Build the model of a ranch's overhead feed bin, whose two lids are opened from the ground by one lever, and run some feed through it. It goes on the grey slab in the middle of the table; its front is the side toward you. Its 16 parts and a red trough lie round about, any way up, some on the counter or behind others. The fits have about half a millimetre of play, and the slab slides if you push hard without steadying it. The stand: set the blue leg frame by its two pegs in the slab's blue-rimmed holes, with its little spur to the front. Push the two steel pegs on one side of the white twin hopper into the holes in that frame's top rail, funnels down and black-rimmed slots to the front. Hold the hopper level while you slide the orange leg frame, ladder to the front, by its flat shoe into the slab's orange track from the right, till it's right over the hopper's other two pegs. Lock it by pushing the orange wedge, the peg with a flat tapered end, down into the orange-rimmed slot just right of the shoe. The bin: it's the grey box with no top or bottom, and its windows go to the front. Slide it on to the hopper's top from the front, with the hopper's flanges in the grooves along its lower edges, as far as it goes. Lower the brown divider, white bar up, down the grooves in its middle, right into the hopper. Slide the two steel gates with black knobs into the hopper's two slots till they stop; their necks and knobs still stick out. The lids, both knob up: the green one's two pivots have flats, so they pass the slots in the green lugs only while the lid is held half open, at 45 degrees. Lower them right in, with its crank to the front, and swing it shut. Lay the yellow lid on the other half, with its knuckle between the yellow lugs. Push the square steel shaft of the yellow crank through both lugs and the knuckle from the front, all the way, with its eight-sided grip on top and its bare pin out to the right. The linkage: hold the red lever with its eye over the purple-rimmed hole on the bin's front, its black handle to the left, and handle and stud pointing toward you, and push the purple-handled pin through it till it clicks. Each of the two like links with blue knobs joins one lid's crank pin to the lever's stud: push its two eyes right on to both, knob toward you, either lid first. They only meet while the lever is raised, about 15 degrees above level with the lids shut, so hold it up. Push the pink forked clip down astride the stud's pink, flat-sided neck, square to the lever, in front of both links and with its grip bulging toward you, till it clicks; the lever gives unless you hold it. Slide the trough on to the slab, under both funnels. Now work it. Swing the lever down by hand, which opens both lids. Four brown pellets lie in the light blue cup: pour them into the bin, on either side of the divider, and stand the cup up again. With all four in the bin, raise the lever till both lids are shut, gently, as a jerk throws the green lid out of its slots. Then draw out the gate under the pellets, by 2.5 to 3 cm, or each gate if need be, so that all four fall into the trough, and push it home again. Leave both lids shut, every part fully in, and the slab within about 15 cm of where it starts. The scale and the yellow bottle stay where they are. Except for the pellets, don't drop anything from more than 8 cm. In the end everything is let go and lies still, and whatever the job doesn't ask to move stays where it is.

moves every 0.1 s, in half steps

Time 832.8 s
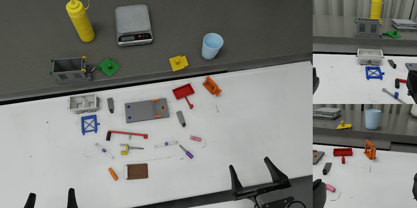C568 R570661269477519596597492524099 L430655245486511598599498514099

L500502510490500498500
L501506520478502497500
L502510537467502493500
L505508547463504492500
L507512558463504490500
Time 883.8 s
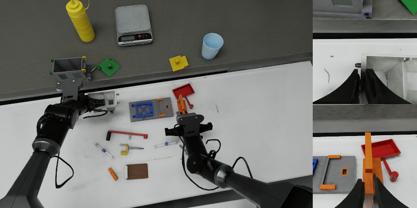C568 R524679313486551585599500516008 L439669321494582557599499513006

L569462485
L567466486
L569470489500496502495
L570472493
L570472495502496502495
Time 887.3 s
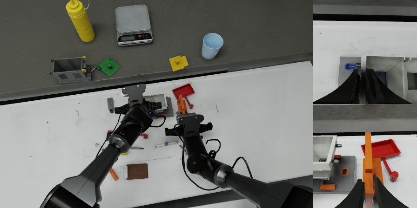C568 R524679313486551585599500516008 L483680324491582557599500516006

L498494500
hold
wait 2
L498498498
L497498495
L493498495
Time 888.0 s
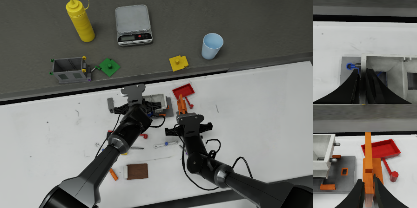C568 R524679313486551585599500516008 L482679323491582557599500516006

L493498495
L494500497
hold
hold
L504500503
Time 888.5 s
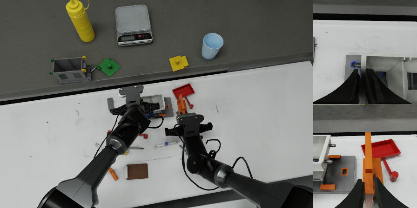C568 R524679313486551585599500516008 L481679323490582556599501516006

L506500503
L504500503
L504500503
hold
hold
hold
hold
L500502500
L500504502
L500504502
hold
hold
L500504500
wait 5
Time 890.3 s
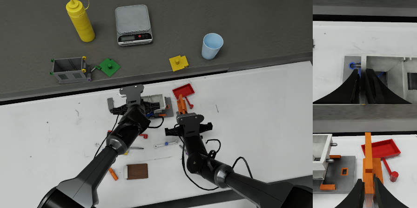C568 R524679313486551585599500516008 L481679323491582557599500516006

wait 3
L498500500
L496500499
L494500499
L494500499
L494498499
L494496499
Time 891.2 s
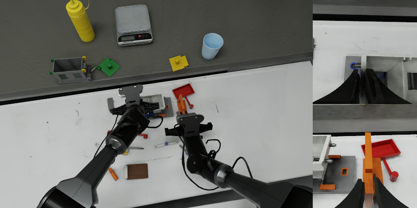C568 R524679313486551585599500516008 L481680323491582557599500516006

L494496497
L494496497
L494494497
L494492499
L492490499
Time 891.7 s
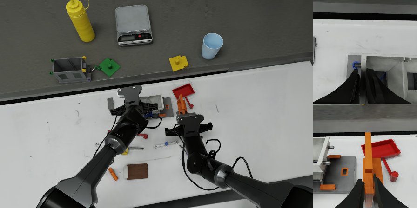C568 R524679313486551585599500516008 L480681323491582556599500516006

L490488498
L490488496
L490488496
L492490497
L492490497
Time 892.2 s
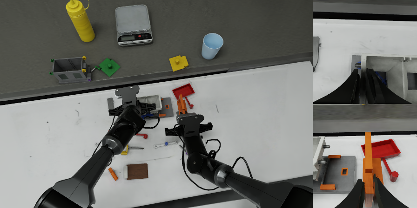C568 R524679313486551585599500516008 L478681322491582556599500517006

L492490497
L490488498
L490488498
L490490498
L494490497
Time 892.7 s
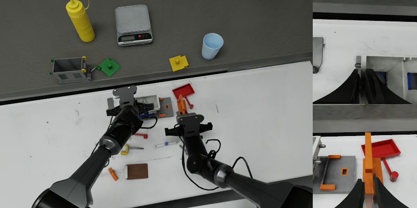C568 R524679313486551585599500516008 L476681322490582556599500517006

L498490498
L500490498
L500490498
L500490498
L500492498
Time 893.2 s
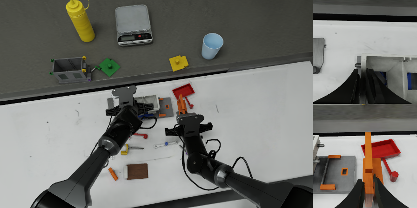C568 R524679313486551585599500516008 L476680322491582557599500516006

L500496500
hold
hold
hold
R480500511502500502493
R466500521
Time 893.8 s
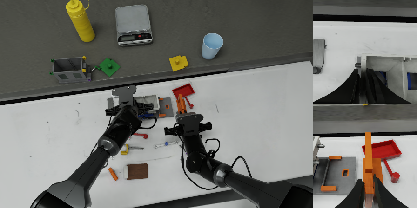C568 R523679314486551585599501516008 L476679322491582557599500516006

R460500524504500503493
R465508517
R472514510500498498493
R479514507
R483508505
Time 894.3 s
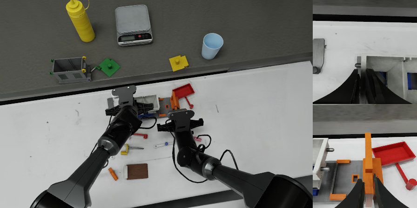C568 R518682318486551585599501516008 L476679322491582557599500516006

R483506503
R486504502
R488504502
R488506500
R490504500
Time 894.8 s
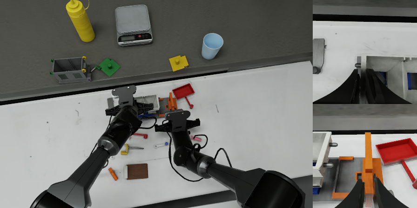C568 R515686318486552584599499517008 L476679322491582557599500516006

R492498499
R494492499
R494488501
R494488501
R494488501
R496490501
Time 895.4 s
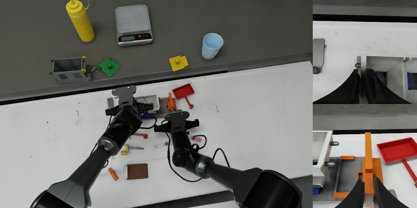C568 R515686318486551585599500516008 L476679322491582557599500516006

R498492500
R498494500
R500496500
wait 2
R500500500
R498504502
R496508501
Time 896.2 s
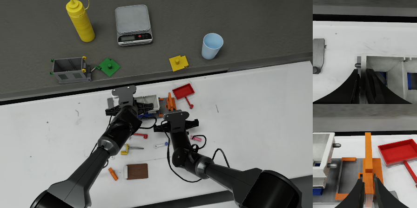C568 R514685318486550585599500517008 L476679322491582557599500516006

R496510501498500502493
R492512501
R490510498
R488510498
R490512496
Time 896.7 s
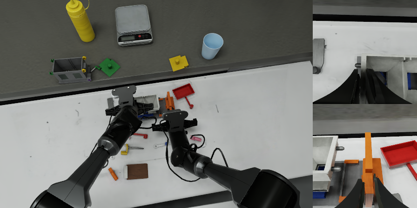C568 R513685319485550586599502516008 L476679322491582557599500516006

R495512495
R499512496
R500512498
R500512498
R500512498
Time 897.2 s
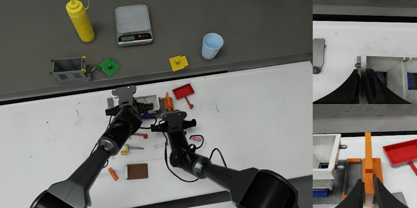C568 R512686318485550585599502516008 L476679322491582557599500516006

R500508498
R500506498
hold
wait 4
R498502498
R499502496502498500493
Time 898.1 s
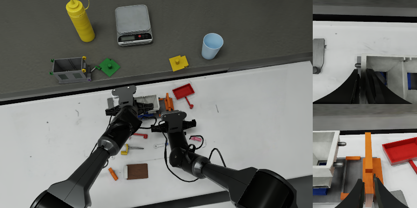C568 R512686318485551585599501516008 L476679322491582557599500516006

R501502496
hold
R504504499
R507504497
R507504497
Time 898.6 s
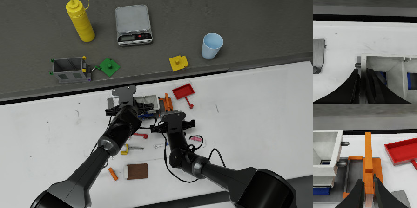C568 R511687318484550585598501517008 L476679322491582557599500516006

R506502499
R504500501
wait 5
L502500498
R498500500 L504500499
R496502501 L506500499
R496502501 L508500499
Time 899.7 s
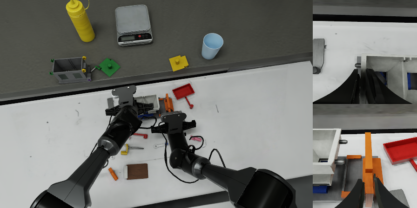C568 R512687317485550585599501517008 L476679322491582557599500516006

R494502501 L508498499
R492502501 L506500499
R492500501 L506502499
R490500500 L507504497500500500495
R488500500 L509506495
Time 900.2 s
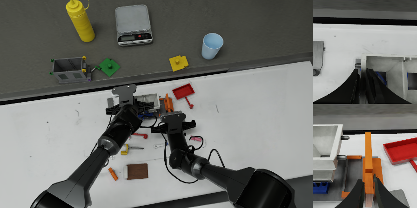C568 R512687318485550586599500517008 L476678323491581558599499516006

R488502500 L509506495
R490500500 L509504495
R488500500 L509504495
R486500500 L509504497
R486500500 L507504497
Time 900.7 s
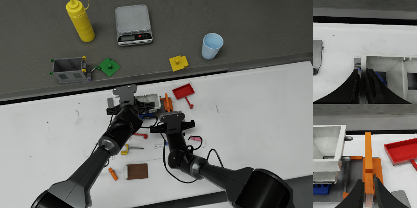C568 R511687318486549586599500517008 L477678323492581558599498516006

R486500498 L507504497
R486500498 L507504497
R488500500 L507504497
R490500500 L505504497
R492500501
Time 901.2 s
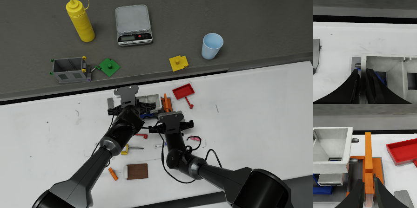C568 R510687317485549586599500517008 L478679323492581558599499516006

R492500501
R494500501
R494500501
R494500499
R494500499
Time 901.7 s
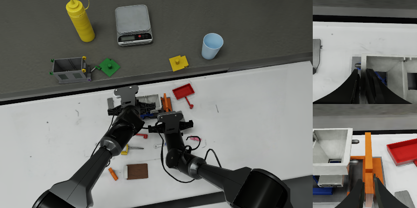C568 R510687318486550586599500516008 L478679322491581558599499516006

hold
hold
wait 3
L498500500
L496502499498498502495
L496502499
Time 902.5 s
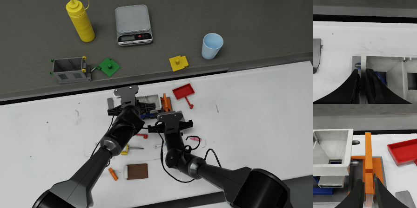C568 R509687318486550586599500516008 L477679322491581557599500516006

hold
hold
L502496502
hold
hold
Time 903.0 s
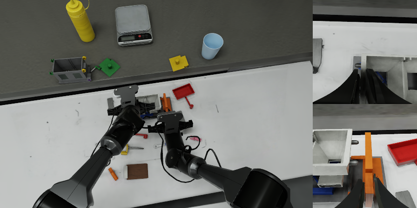C568 R509687318486550586599500516008 L477679322490582557599500517006

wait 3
R498500498 L502502500
R496500497
R494500497
R494498497
R498498500
R502498500
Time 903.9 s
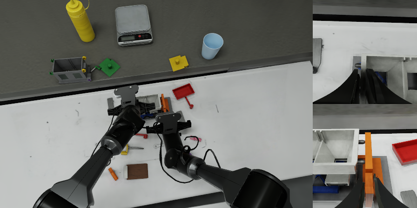C568 R508687317484550585598501518008 L477679322490582557599500517006

R502498502
R500500502
R500498502
R498498500
R496500499
